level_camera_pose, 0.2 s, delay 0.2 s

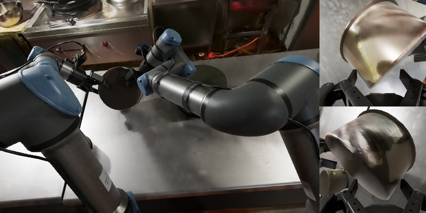R -188 679 677, -62 78 0, 70 55 45, 88. L -334 675 660, 62 78 9, 78 -59 -21, 88. Camera 827, -8 78 62, 99 10 0
R453670419438578500570555545088 L416669415562578509578441479088

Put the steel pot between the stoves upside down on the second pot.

R453666420438578492570560539088 L419666417564577501576437484088
